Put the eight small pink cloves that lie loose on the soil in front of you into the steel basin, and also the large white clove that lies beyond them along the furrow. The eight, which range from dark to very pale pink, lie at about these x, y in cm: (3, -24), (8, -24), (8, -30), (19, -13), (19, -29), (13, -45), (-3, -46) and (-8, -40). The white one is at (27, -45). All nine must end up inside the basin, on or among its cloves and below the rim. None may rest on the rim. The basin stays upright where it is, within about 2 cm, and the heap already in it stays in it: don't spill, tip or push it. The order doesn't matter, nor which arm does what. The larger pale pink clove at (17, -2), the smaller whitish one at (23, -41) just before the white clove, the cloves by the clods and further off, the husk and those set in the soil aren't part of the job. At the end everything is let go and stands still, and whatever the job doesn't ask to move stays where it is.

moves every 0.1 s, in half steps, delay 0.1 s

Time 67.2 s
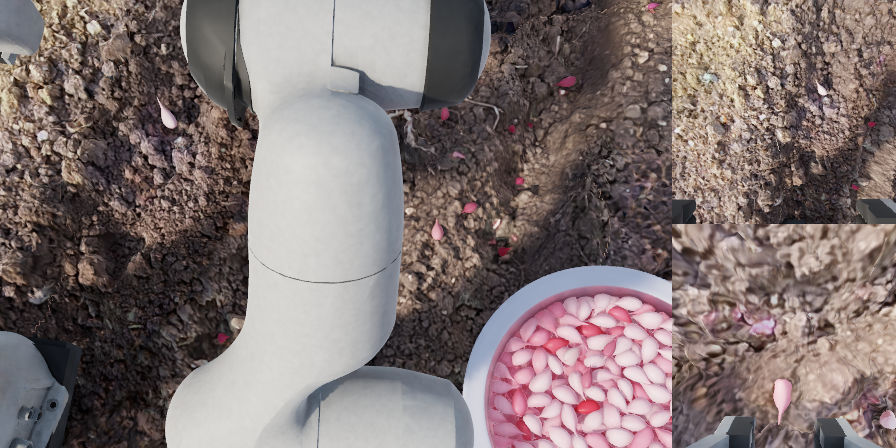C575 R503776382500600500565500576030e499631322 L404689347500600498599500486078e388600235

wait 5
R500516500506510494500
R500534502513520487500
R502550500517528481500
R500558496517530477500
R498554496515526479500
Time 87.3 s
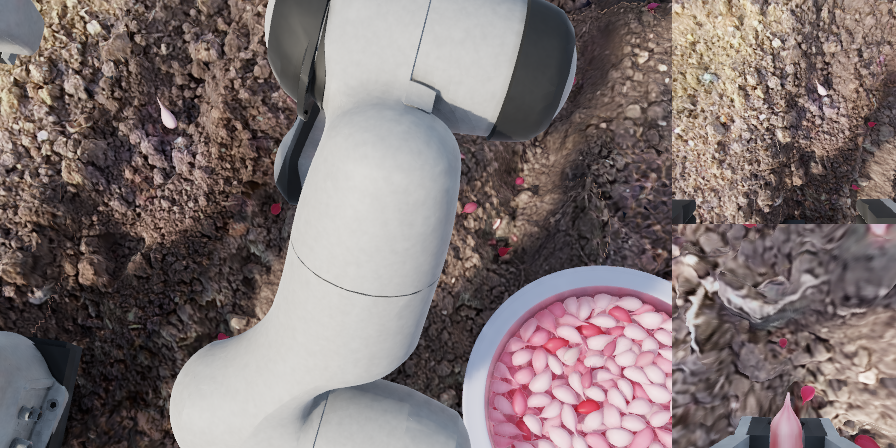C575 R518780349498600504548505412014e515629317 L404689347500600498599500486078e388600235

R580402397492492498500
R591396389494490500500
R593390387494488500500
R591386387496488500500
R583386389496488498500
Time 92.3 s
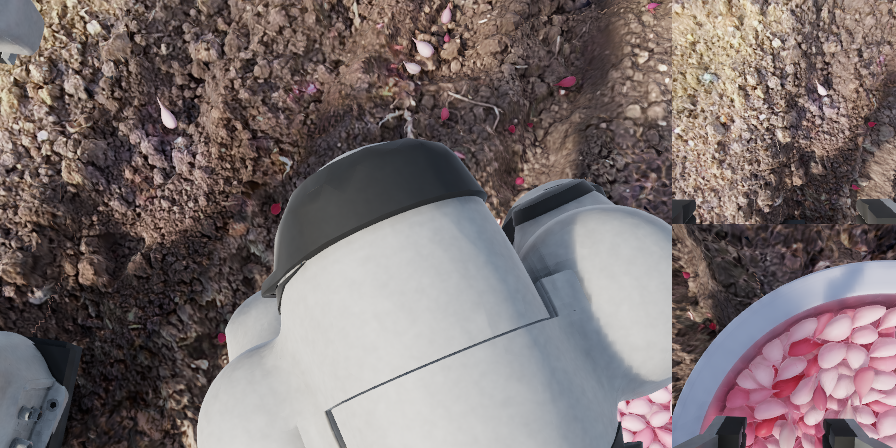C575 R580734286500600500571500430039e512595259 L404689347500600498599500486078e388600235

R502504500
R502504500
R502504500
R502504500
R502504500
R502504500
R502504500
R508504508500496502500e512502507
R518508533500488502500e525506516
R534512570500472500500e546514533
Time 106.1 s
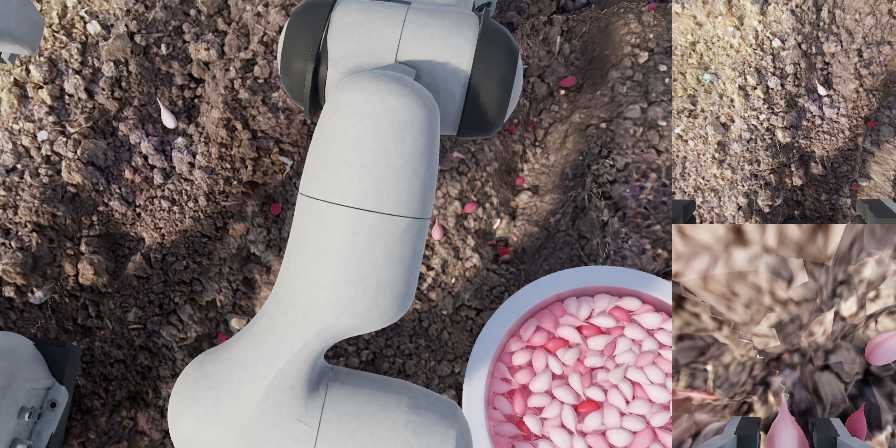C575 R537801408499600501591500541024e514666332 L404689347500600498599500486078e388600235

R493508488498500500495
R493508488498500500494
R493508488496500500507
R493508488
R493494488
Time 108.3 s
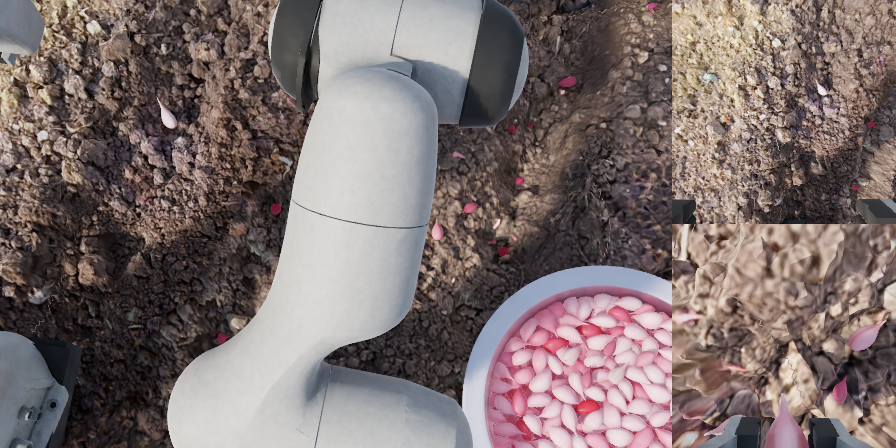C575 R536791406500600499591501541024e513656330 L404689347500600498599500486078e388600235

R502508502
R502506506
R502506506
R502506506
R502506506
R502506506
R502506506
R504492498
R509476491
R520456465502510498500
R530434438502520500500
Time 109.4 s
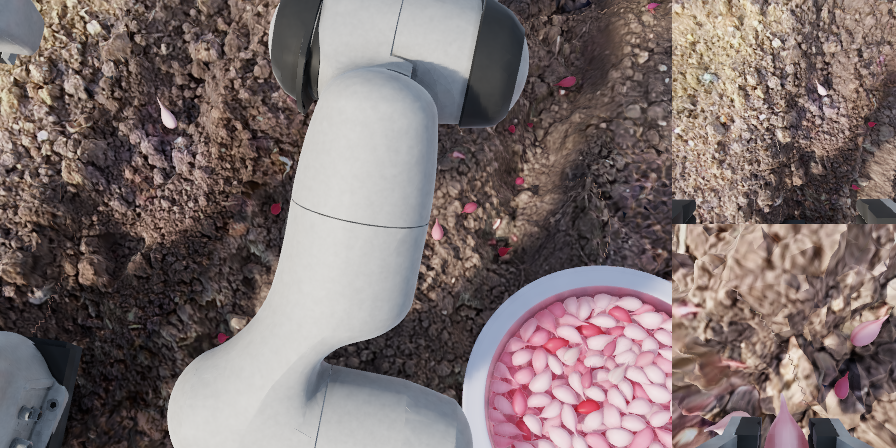C575 R538791405500600499591500541024e513654329 L404689347500600498599500486078e388600235

R540412404502528500500
R543398378502532502500
R544388362504536502500
R525410389504526504500
R521410387504526504500
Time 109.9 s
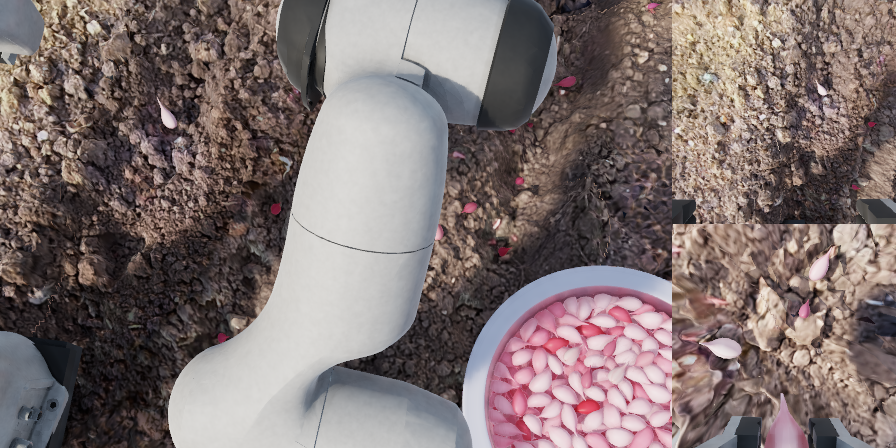C575 R548779390502600498597499524024e516640324 L404689347500600498599500486078e388600235

R521408383504528504500
R528402369504532502500
R537394360504536502500
R537388356504536502500
R519412393506526502500
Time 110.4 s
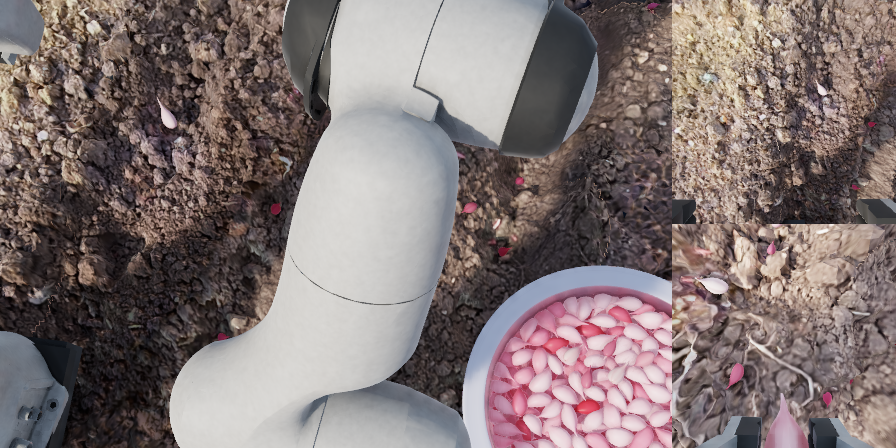C575 R557765370501600497600499506024e517625313 L404689347500600498599500486078e388600235

R517414393506526502500
R517414391506528502500
R525408377504532500500
R532398366504534502500
R528406373506532502500
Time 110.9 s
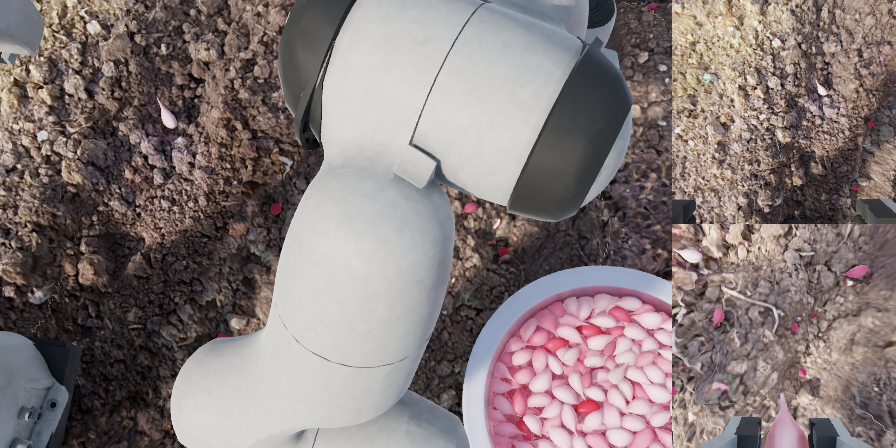C575 R564753354501600498600498491024e517613301 L404689347500600498599500486078e388600235

R517418383504528504500
R510430394504524504500
R499448422502516504500
R501462422502516504500
R505470418502516504500
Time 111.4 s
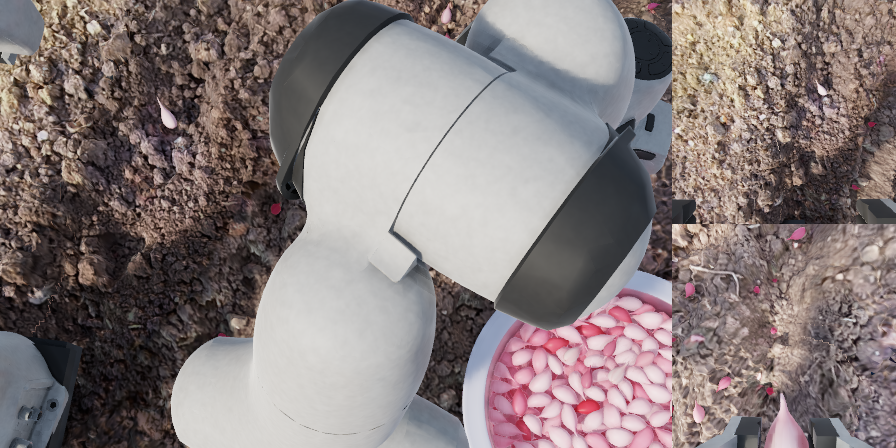C575 R572741335502600499596498473024e516603286 L404689347500600498599500486078e388600235

R514476407502518504500
R509480422502514504500
R511482421504516504500
R511486419504516504500
R516488409504518502500
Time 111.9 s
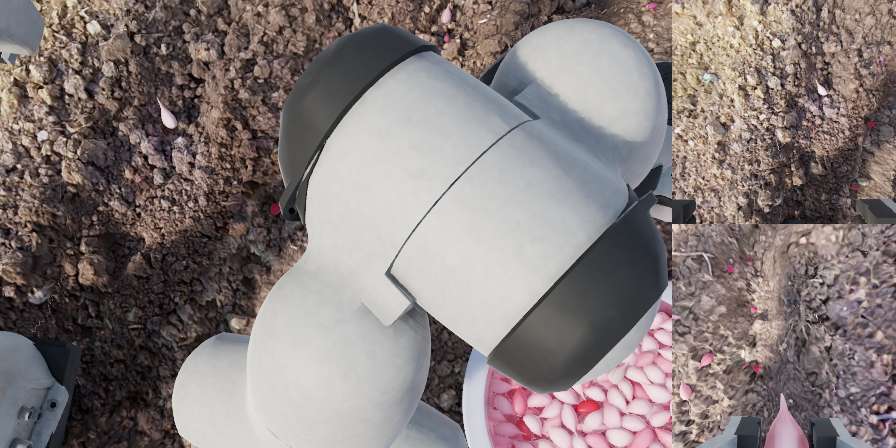C575 R578739322501600498593498462024e517601280 L404689347500600498599500486078e388600235

R511490425504512502500
R513490425504512502500
R515490423504512500500
R519492413504514500500
R512492429506510500500
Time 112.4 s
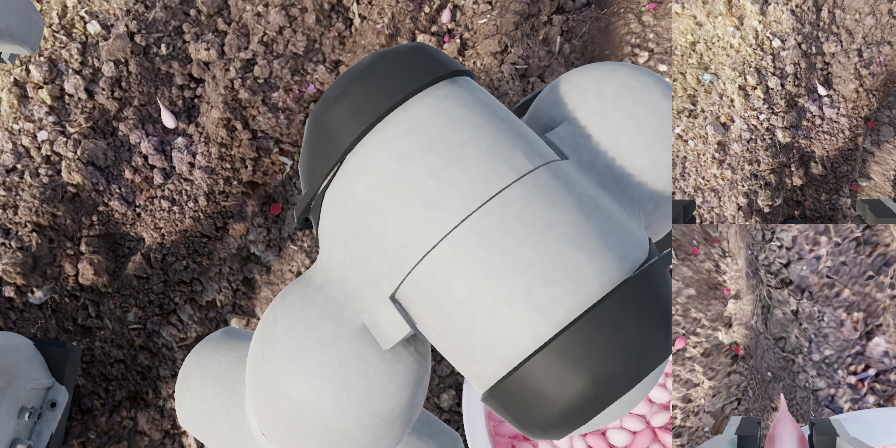C575 R584739308500600497587499451024e519600275 L404689347500600498599500486078e388600235

R515492425506510500500
R517492423506512498500
R521492415506514498500
R514492433506512498500
R514496431506512498500
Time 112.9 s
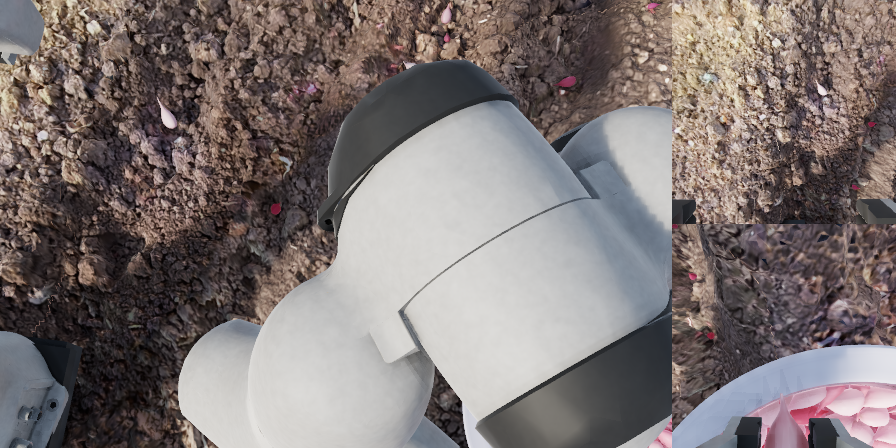C575 R590739293499600497582499442024e521600272 L404689347500600498599500486078e388600235

R516502429506514498500
R519506419508516498500
R514506433506512498500
R516522433504512498500
R520536433502514498500
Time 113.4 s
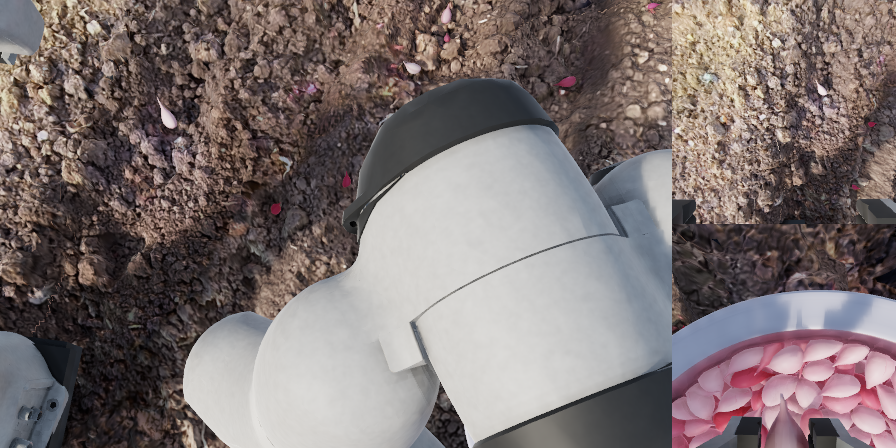C575 R594739280499600499575500434024e524600270 L404689347500600498599500486078e388600235

R524550429502516498500
R523546445500512498500
R521542459
R518538473
R511530489500498498514
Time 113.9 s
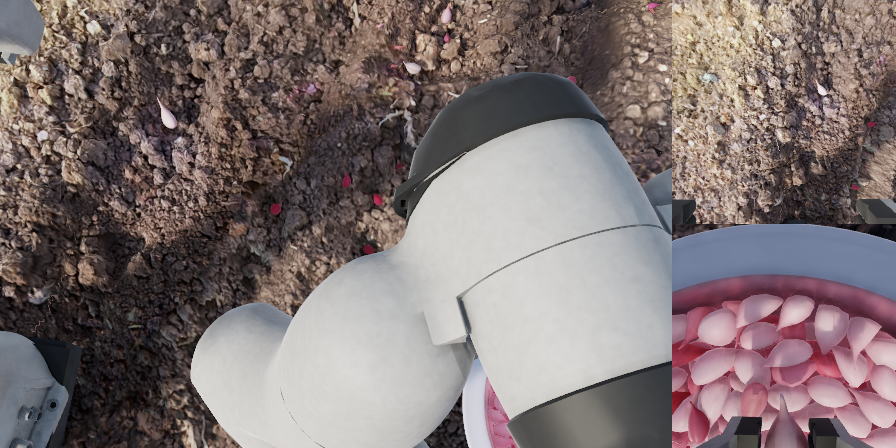C575 R598745270499600499569500428024e529603272 L404689347500600498599500486078e388600235

R506522494502496498509
R504512500502496496505
R504504502
R500488506
R495474510
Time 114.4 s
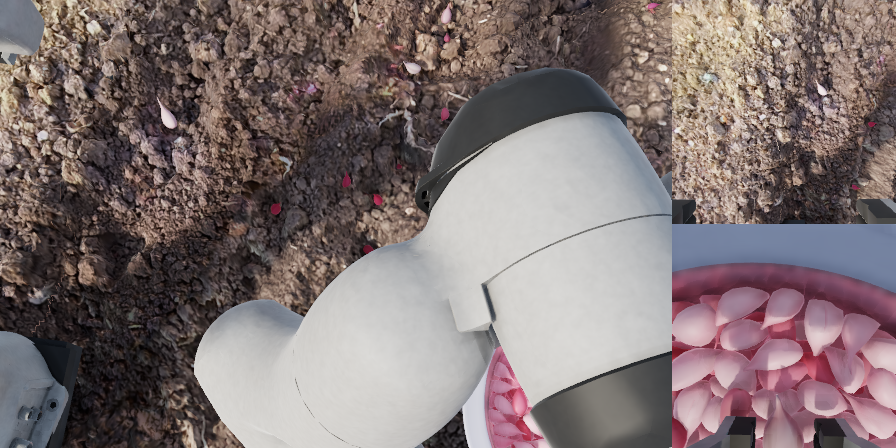C575 R599747269499600499570500428029e531604273 L404689347500600498599500486078e388600235

R482458533
R469444554
R449436573
R435434582506500502500
R436442570508502504500
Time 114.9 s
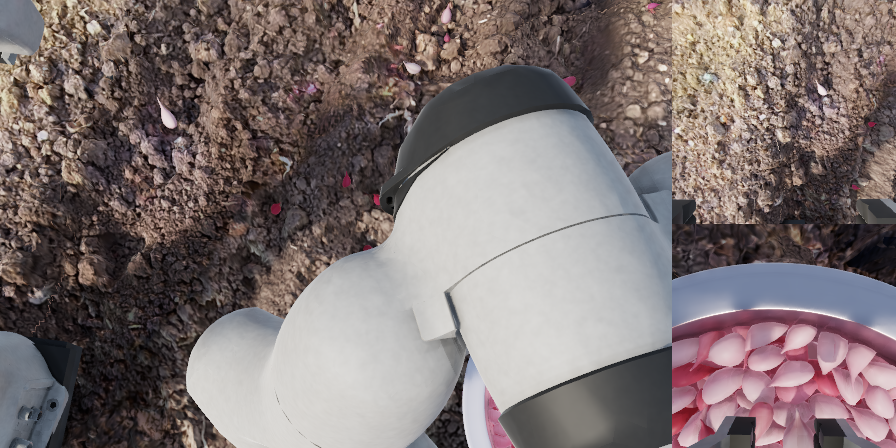C575 R598740277502600496571496429029e526601271 L404689347500600498599500486078e388600235

R441452555508502504500
R454468529508502502500
R465480512508502502500
R472490502506500504500
R476494499506500504500
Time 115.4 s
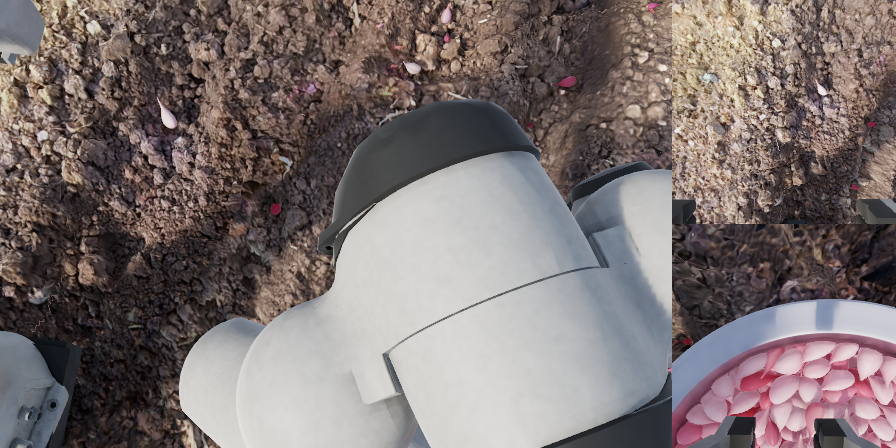C575 R593734284501600498570498429029e519598265 L404689347500600498599500486078e388600235

R478494499
R478494501
R482494501
R486494501
R494496502
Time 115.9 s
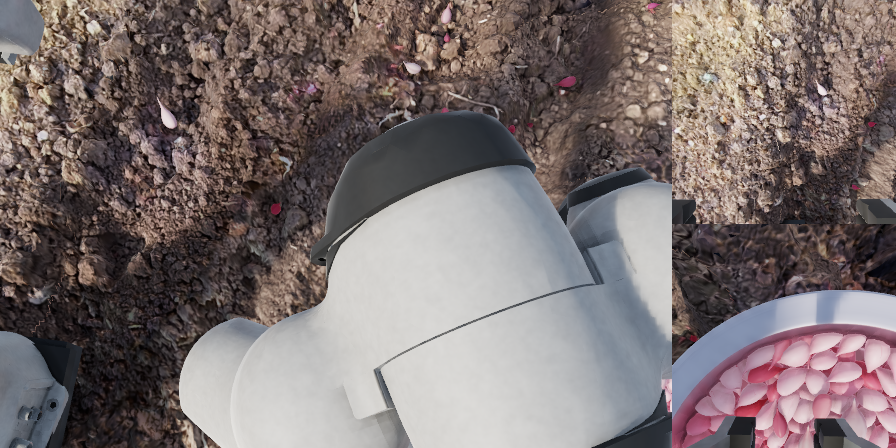C575 R591734284500600500570500428029e518597263 L404689347500600498599500486078e388600235

hold
hold
hold
R502502498
R502502498
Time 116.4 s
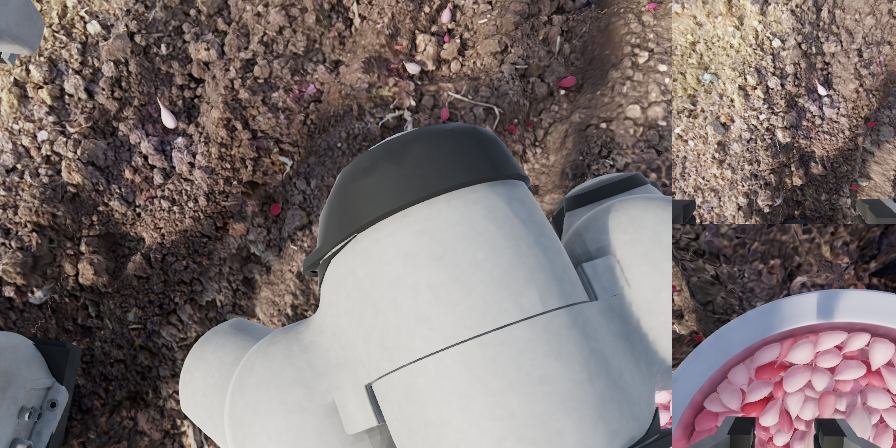C575 R590733285500600501570501429029e517597261 L404689347500600498599500486078e388600235

hold
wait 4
R507504510496496498500e507504516
R519510545492488494500e515512545
R530524602487478489500e529524590
R532548670481464485500e542546641
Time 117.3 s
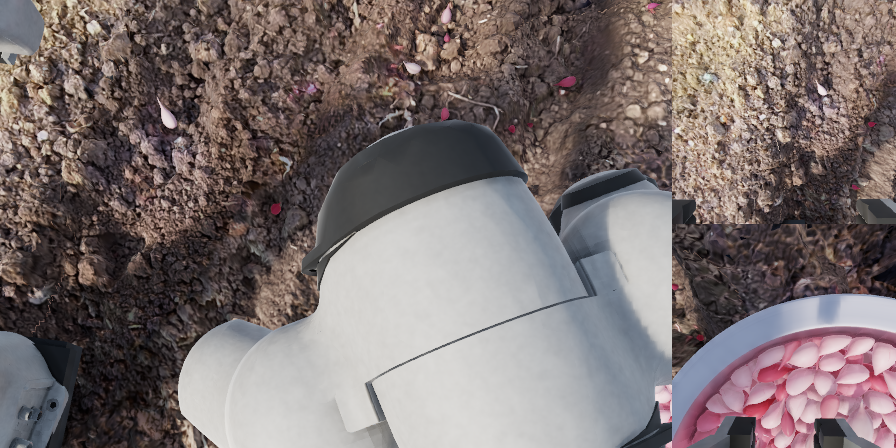C575 R591733289501600500574499433029e518598266 L404689347500600498599500486078e388600235

R511586741481454483500e549572687
R504584695483466485500e544566661
R466622724487462489500e541592679
R419654746492456494500e535614682
R434624692498468496500e528596640
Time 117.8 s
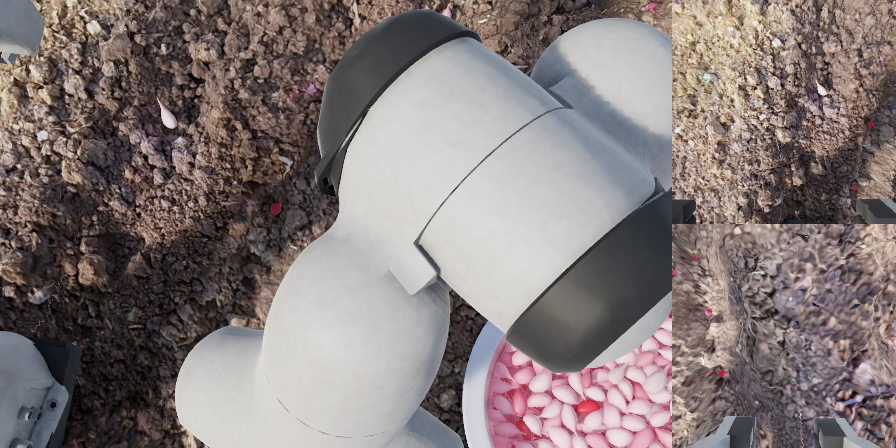C575 R587743324508599493588490454029e521606286 L404689347500600498599500486078e388600235

R381650713504466502500e517614645
R339664711508468508500e508628639
R374628661508478506500e508602603
R349630651509480511500e500608598
R354616625511484513500e499600580
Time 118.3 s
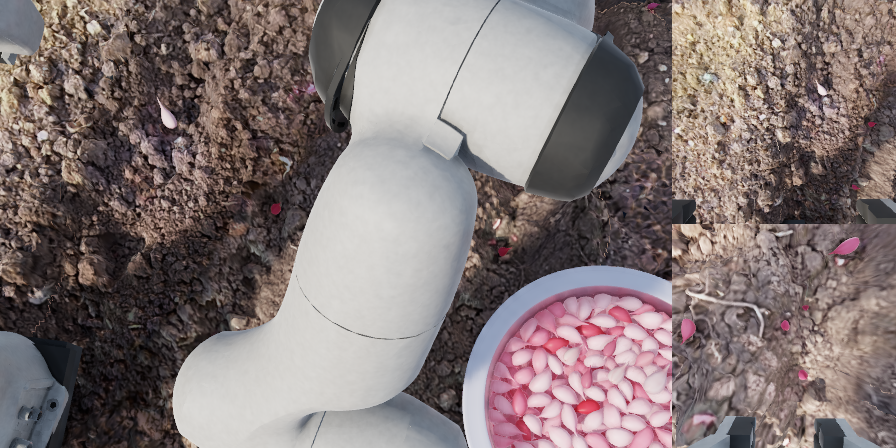C575 R558769361505600495598494479029e522623310 L404689347500600498599500486078e388600235

R380594601511490513500e502584560
R424564570509496509500e506560540
R469538542508502504500
R496520526508506500500
R503510518508508500500
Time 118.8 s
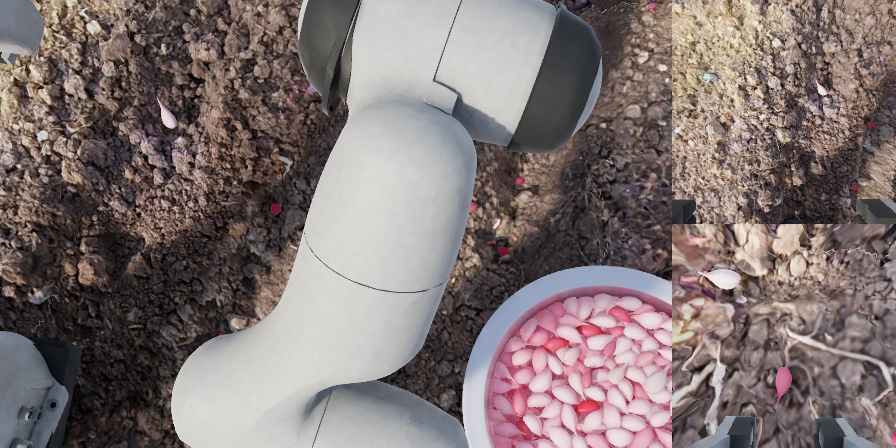C575 R542779372500600497599499486029e520633318 L404689347500600498599500486078e388600235

R501508514508506500500
R499508514506506500500
R497510512504506502500
R495508510
R496506506
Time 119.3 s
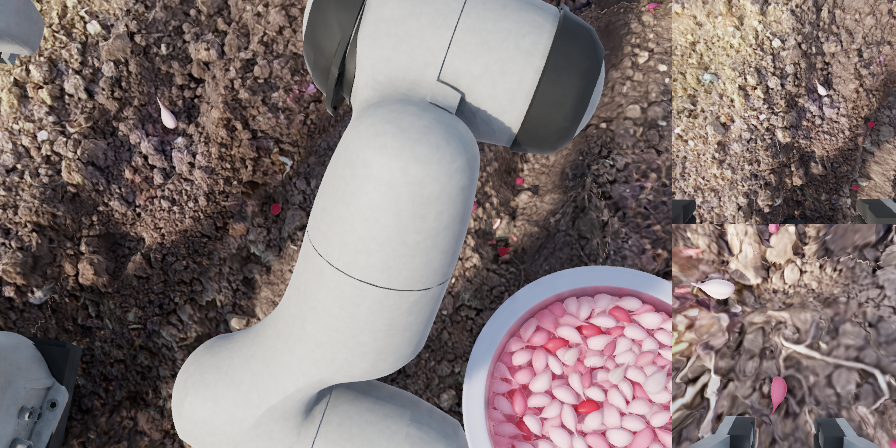C575 R543780374500600499599500483029e521634319 L404689347500600498599500486078e388600235

R498504502
hold
hold
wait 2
R500508504497508490500
R500518508495518480500
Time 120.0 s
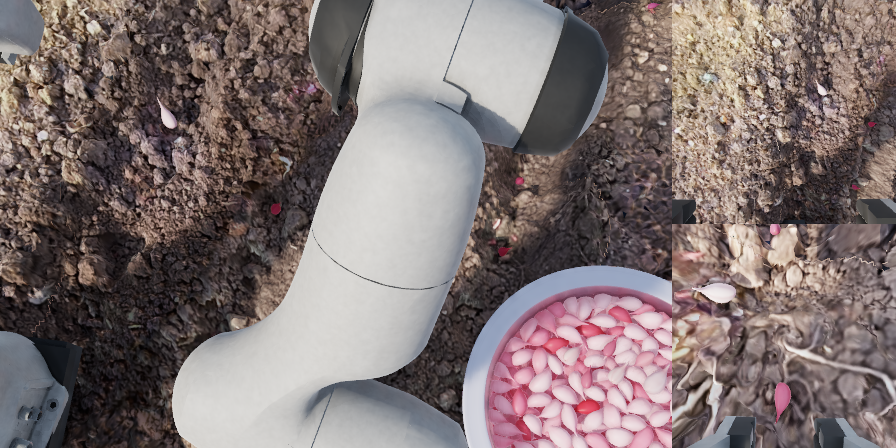C575 R543781374500600500598500482029e520635319 L404689347500600498599500486078e388600235

R498528508492526471500
R493538510490528465500
R498542508490530463500
R506542504490530465500
R512530503492524473500
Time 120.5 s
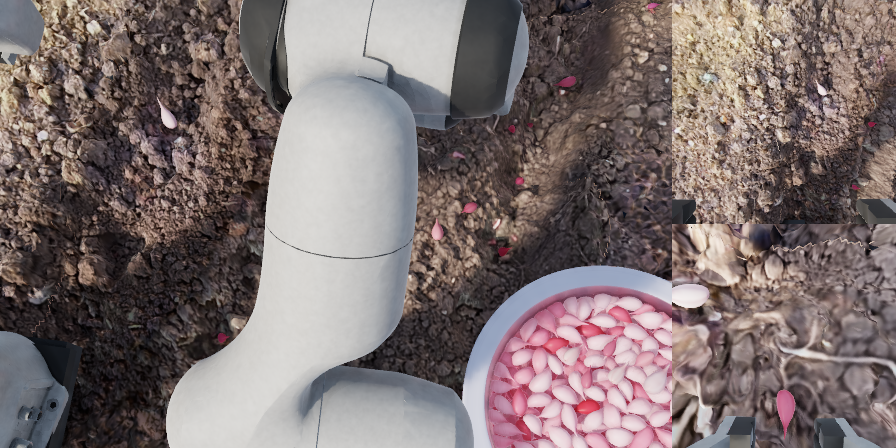C575 R541787374517598493592482465029e507640326 L404689347500600498599500486078e388600235

R518522503495516482500
R520514501495510490500
R520510501496506494500
R516508501496504496500
R510508501
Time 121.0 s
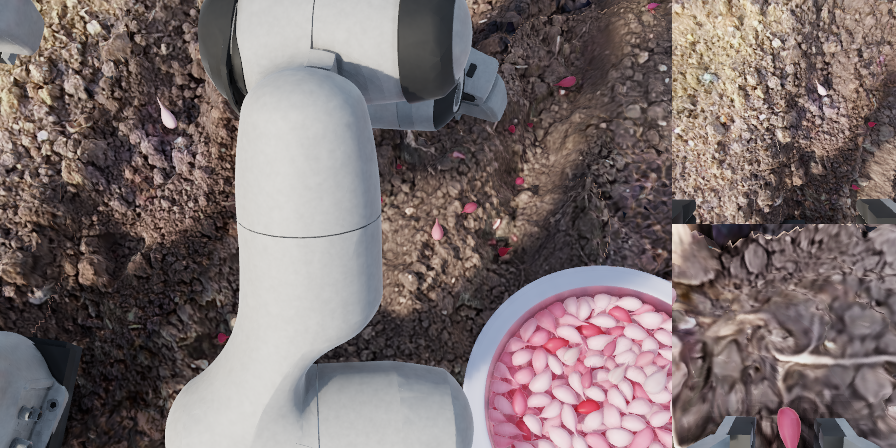C575 R542791374523597491589475461029e499646329 L404689347500600498599500486078e388600235

R508508500
R506506498
R504506498
R502506496
R502506494
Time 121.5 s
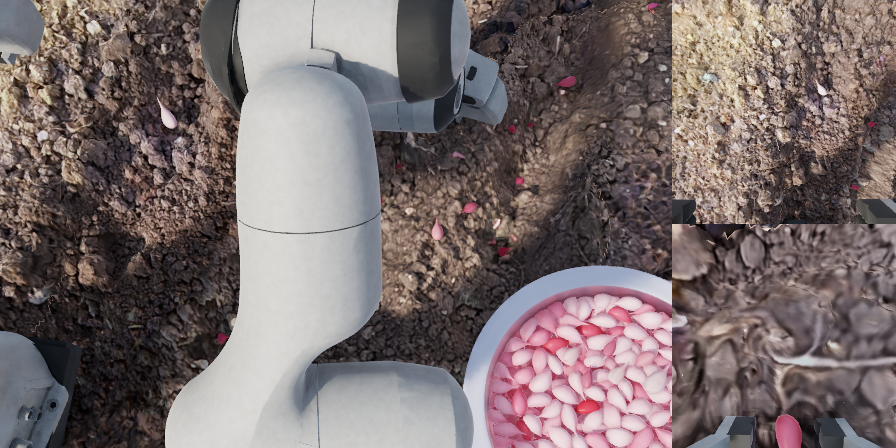C575 R542793374523597490589475461029e499648330 L404689347500600498599500486078e388600235

R502504496
hold
hold
hold
R502502498500504498495
R502502498498502498495
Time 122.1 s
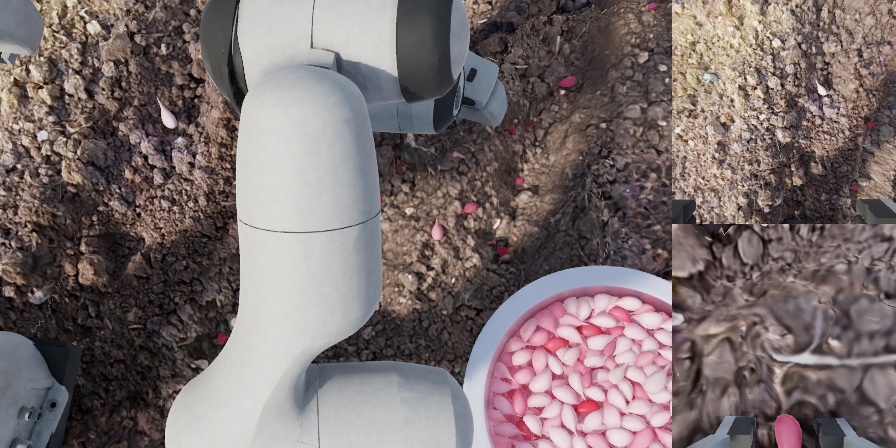C575 R543793374523597490588475460029e499649330 L404689347500600498599500486078e388600235

R500502498498500498494
R498502498498498500494
R500500498498498500494
R500502498498498502494
R500500498498500502495
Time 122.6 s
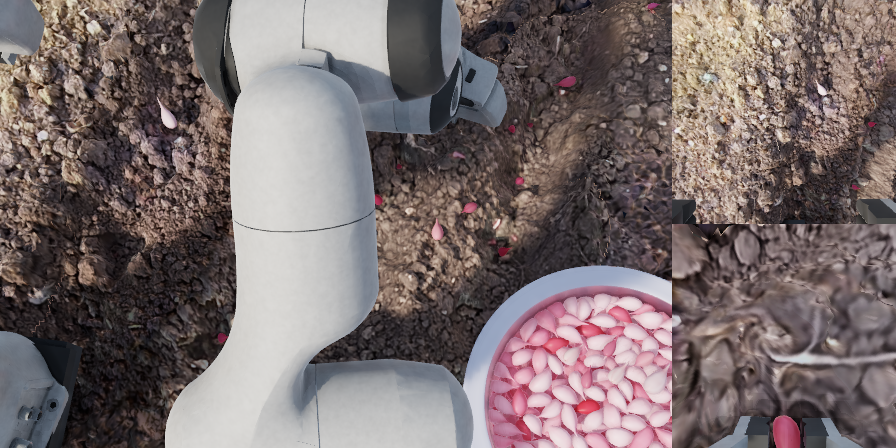C575 R543794374524597490588474460015e498649330 L404689347500600498599500486078e388600235

R500500498498500502495
R500500498498500502507
R500484496503500510500
R500468496507500518500
R508442472514500533500
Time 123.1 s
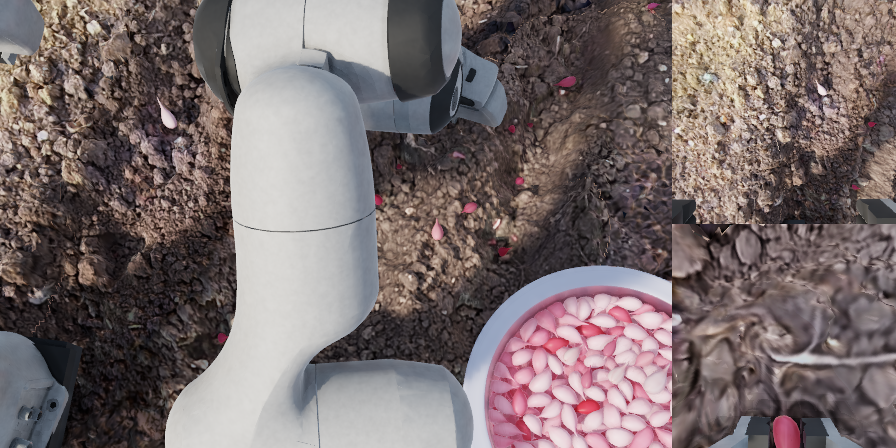C575 R543793374522597490588476460015e502647328 L404689347500600498599500486078e388600235

R513416451519502545500
R525390417520502539500
R536370396518502529500
R525388413513500515500
R514390407512500507500
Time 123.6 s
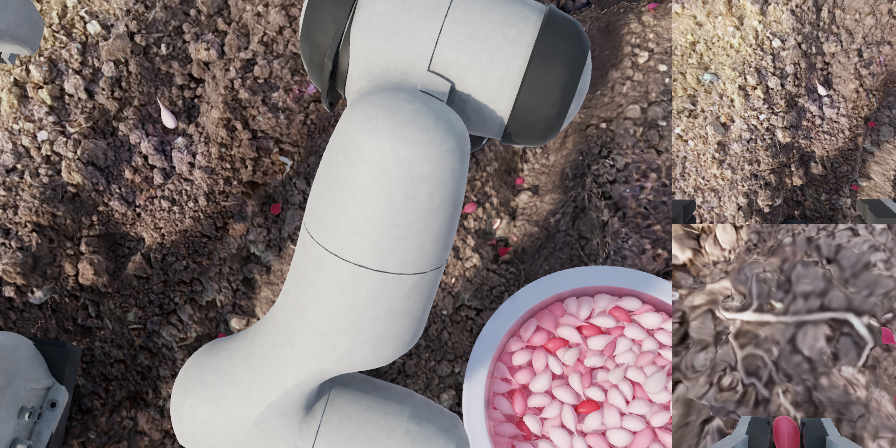C575 R550783362501600496590498457015e521635319 L404689347500600498599500486078e388600235

R506392404510502503500
R509386390508504500500
R517378377508508498500
R526372371508508498500
R516396405508506496500
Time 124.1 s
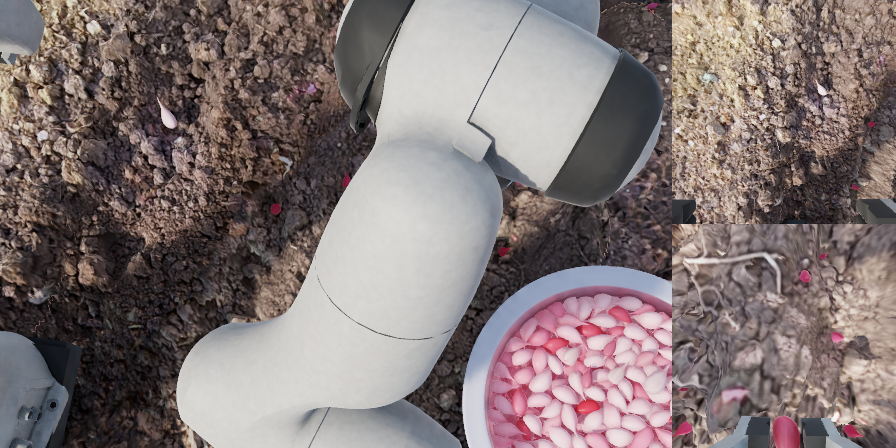C575 R555769344499600497588500453015e526620305 L404689347500600498599500486078e388600235

R514396405508506496500
R514396401506506496500
R519390385504506496500
R526382371504506498500
R528378363504506498500
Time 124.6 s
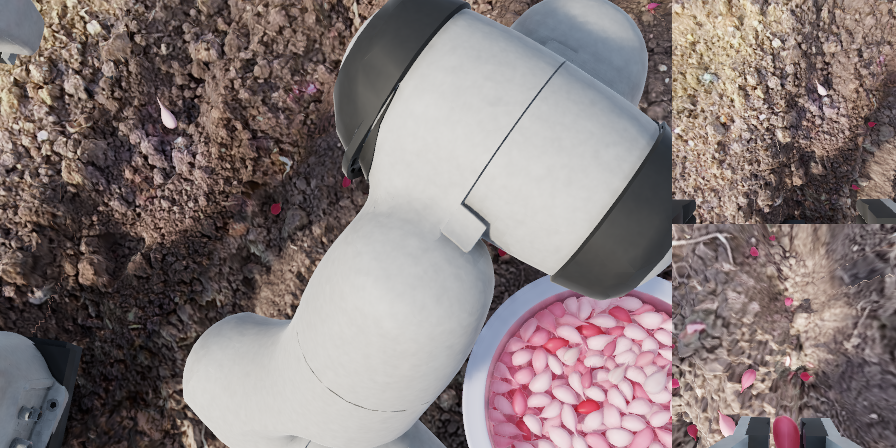C575 R561756327499600498586500448015e524608289 L404689347500600498599500486078e388600235

R516402399504504498500
R510416408504504496500
R505432416
R507438410502502498500
R504450428
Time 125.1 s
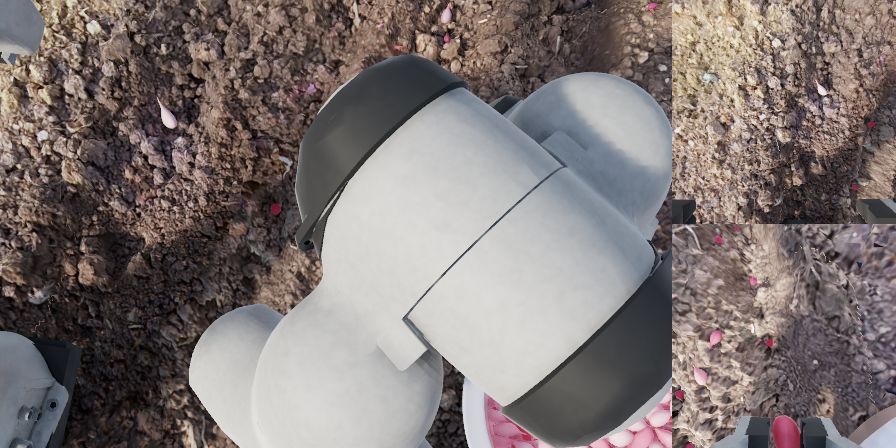C575 R566744310499600499583501444015e518599273 L404689347500600498599500486078e388600235

R509458422502502498500
R509466416502502496500
R514472405502502496500
R507474422
R509478420502502496500
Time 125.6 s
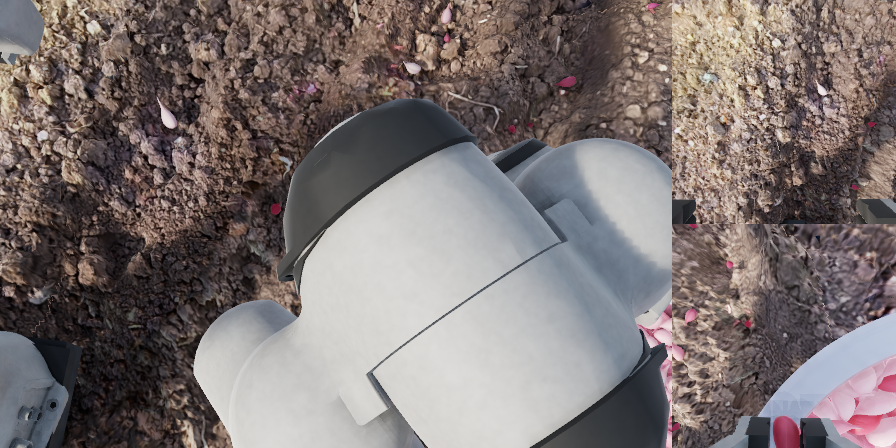C575 R571741296498600499581501441015e516597265 L404689347500600498599500486078e388600235

R511480421502502496500
R514482409502502496500
R508484428
R508488426502502496500
R511492425
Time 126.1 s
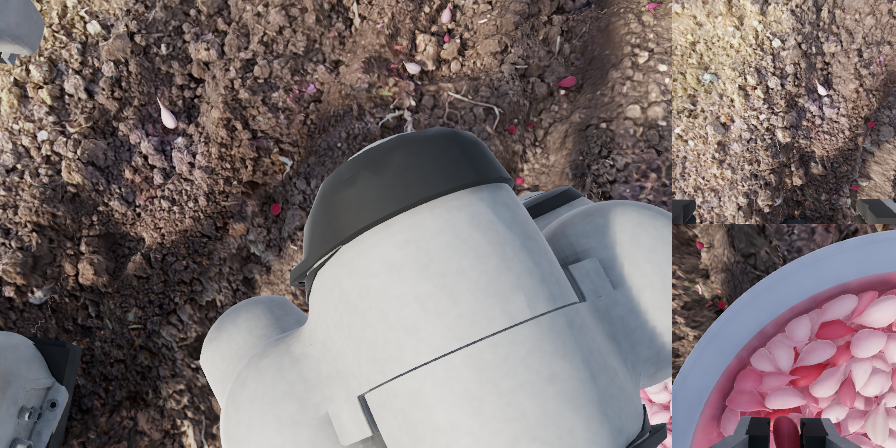C575 R575741282498600499579501439015e516596260 L404689347500600498599500486078e388600235

R515498415502502496500
R510498432
R510514434502504496500
R512530439502504496500
R516544431502504494500
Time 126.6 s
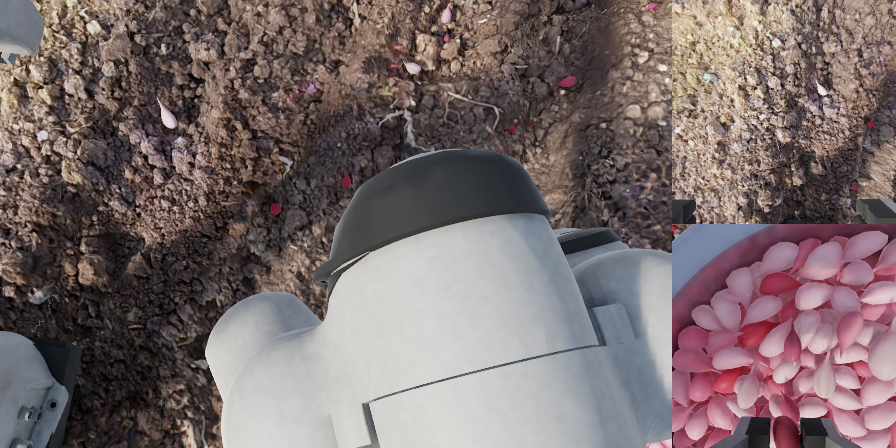C575 R578742270497600500577502437015e519597259 L404689347500600498599500486078e388600235

R515538443498502494500
R515534457496500494500
R516530471
R513520487498498494518
R510512493500498496518
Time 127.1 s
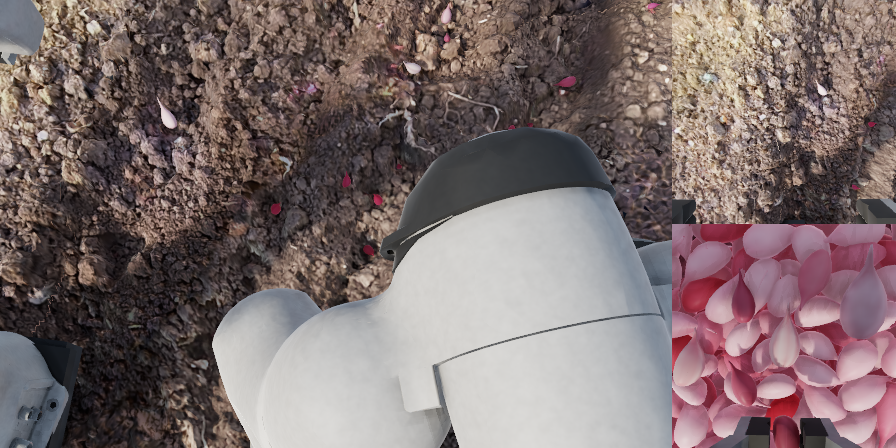C575 R580749261498600500576502435021e526600262 L404689347500600498599500486078e388600235

R508502496500498496511
R508494498
R504478504500498494500
R501464510
R489442545
